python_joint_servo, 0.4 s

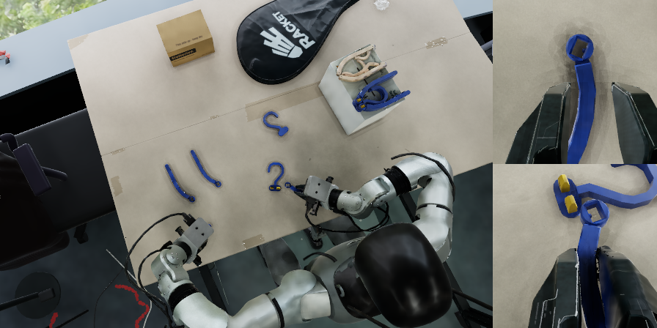R joints -60 -48 79 -43 85 24 -53, 207 25 39, 49 59 -64, 76 -65 -1, 10. L joints -40 110 -75 9 -52 -17 -53, 187 310 36, 19 -40 -90, -90 -43 1, 21. Camera 172 190 942, 17 -7 -98, -36 -93 0
right.servo_j([-1.052, -0.836, 1.381, -0.749, 1.488, 0.417, -0.932])
right.gripper.move(0.010)
left.servo_j([-0.690, 1.926, -1.316, 0.164, -0.905, -0.290, -0.924])
left.gripper.move(0.021)

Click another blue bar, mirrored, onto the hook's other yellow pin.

right.servo_j([-1.071, -0.614, 1.390, -0.651, 1.561, 0.418, -1.145])
right.gripper.move(0.000)
left.servo_j([-0.663, 1.848, -1.345, 0.220, -0.879, -0.321, -0.862])
left.gripper.move(0.022)
